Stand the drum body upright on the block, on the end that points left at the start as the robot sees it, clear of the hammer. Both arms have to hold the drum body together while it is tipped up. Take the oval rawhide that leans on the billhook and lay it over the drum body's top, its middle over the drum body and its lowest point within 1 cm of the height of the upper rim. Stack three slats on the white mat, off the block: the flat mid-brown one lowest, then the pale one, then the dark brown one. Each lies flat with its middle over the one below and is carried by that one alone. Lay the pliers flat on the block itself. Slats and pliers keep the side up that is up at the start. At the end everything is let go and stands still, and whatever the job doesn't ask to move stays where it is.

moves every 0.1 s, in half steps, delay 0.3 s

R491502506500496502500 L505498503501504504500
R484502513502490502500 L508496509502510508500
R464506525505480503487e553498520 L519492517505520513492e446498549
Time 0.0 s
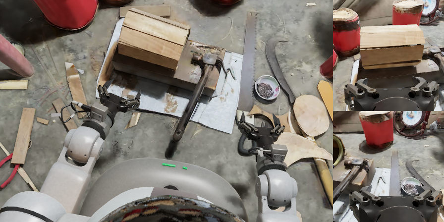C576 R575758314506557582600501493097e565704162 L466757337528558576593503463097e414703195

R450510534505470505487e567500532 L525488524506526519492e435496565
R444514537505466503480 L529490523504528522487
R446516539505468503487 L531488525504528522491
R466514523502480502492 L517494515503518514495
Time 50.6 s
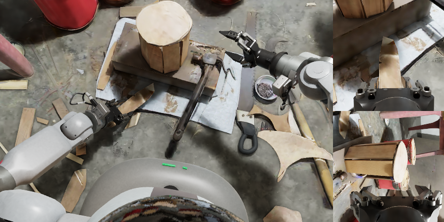C576 R539724360428542555466409525095e627650244 L464805329546578542562506422049e383692241

L547504511500538500490
L547504513500536500490
L546504516500536500490
L547506513500538500490
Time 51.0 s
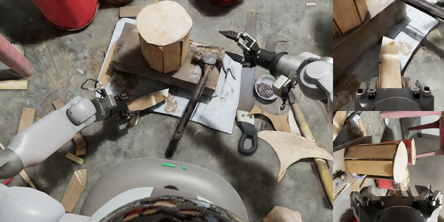C576 R539724360428542555466409525095e627650244 L474805331555579528537507407049e387693252

L543506514500538500490
L543506514500536500490
L543506514500536502490
L545506514500538502490
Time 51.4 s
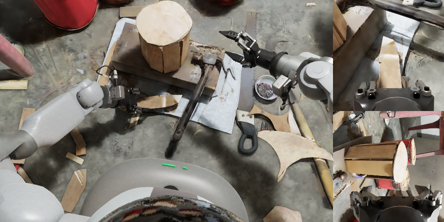C576 R539724360428542555466409525095e627650244 L484806333561578511510507401049e395695264

L541504514502536500490
L523506512500520500490
L509518506500512502490
L511524502500514502490
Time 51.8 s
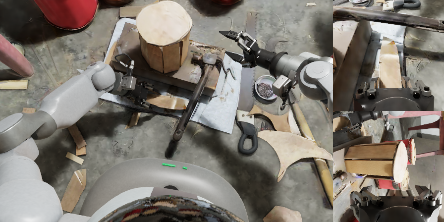C576 R539724360428542555466409525095e627650244 L494806335562578494482507402049e406696275

L515520503500512502490
L509516506500510502490
L505514503500508500490
L503514504
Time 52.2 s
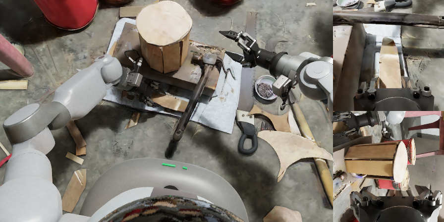C576 R539724360428542555466409525095e627650244 L497809336561578488471507404049e416697281

L498514500
L498516500
L502510502
L502506502
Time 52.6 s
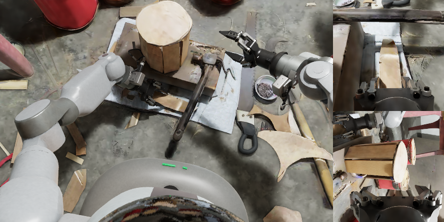C576 R539724360428542555466409525095e627650244 L498812336561578485468507406049e421697284

L502502502
L502502502500500502516
L504500501500500500516
L504498501500502500514
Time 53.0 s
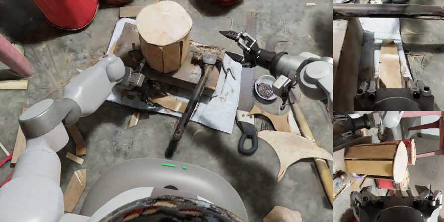C576 R539724360428542555466409525095e627650244 L498814336561578485468507406049e423698284

L504498501500502500505
L502498502
hold
hold
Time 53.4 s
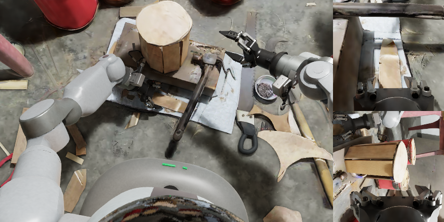C576 R539724360428542555466409525095e627650244 L498814336561578485468507406063e423698284

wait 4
L500490500
L500478500
L487456498500496500500
L476440492500490500500
L457458488502484500500
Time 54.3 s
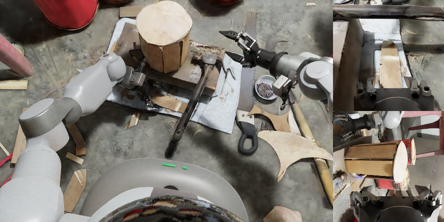C576 R539724360428542555466409525095e627650244 L498813337560578485467507406063e421697284

L448480484502480498500
L436496476500476500500
L431498481500474500500
L435496482502476500500
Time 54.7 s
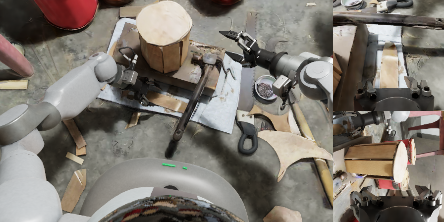C576 R539724360428542555466409525095e627650244 L491804336561579491476507403063e407694278

L432498485502476500500
L431498483500476500500
L430500483500476502500
L432500485500476502500
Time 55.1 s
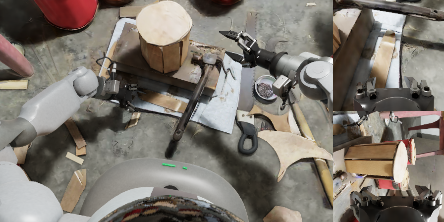C576 R539724360428542555466409525095e627650244 L476804333561579503494508401063e393691268

L431500483500476500500
L430498483500476500500
L427500481500476502500e466478450
L430500483500474502500e468480451
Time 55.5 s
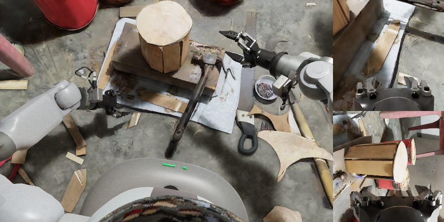C576 R539724360428542555466409525095e627650244 L462805330559579514512509401063e383687259

L430500483500474500500
L428500483500476502500
L430500483500476502500
L431498481500476502500
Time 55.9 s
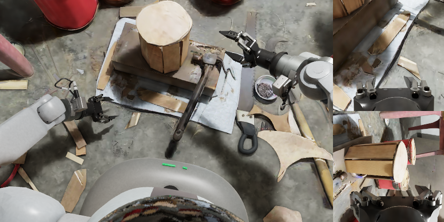C576 R539724360428542555466409525095e627650244 L448805327555580525530509405063e376682250

L431500483500476502500
L431500483500476502500
L429500481500474502500
L431500481500476502500
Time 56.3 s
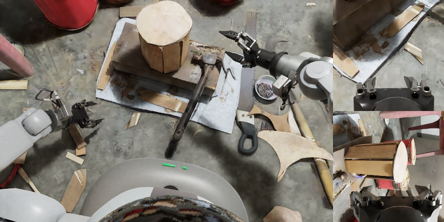C576 R539724360428542555466409525095e627650244 L433805324549580535547510412063e371676243

L433500480500476500500
L431500481500476502505
L431500481498476502505
L433500480498476502500
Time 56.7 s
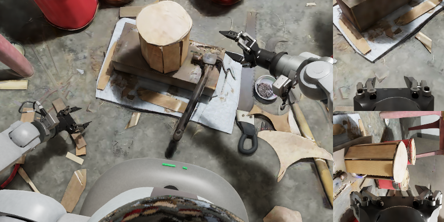C576 R539724360428542555466409525095e627650244 L419805320541580543562510422063e367671238

L429500481500476502500e492486471
L433500478500476502500e494488471
L431500479500474502500
L431500479500474502500
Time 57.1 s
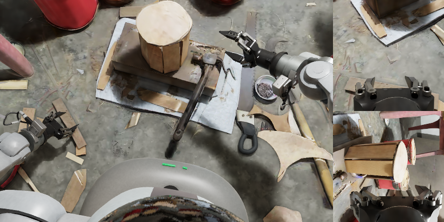C576 R539724360428542555466409525095e627650244 L405806316532581549575511434067e365667234

L433502478498476502500
L431502479498476502500
L427500479500476502500
L431500479500476502500
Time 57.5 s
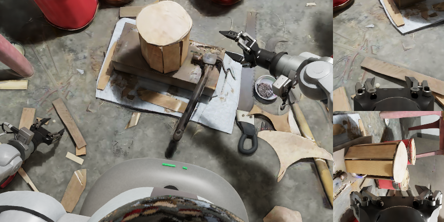C576 R539724360428542555466409525095e627650244 L392806312522581554585511449067e364665229

L431502479498476502500
L433502478498474502500
L433502480500476502500
L460500485500486502500
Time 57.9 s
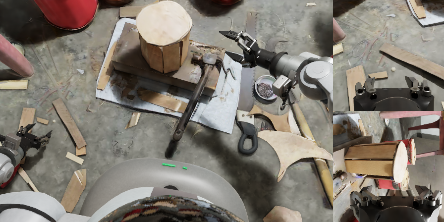C576 R539724360428542555466409525095e627650244 L378806308511581557593512465067e363663226

L465500488498488502500
L466500490500488500500e503502483
L467500488500488502500e504504481
L469502486498490502500
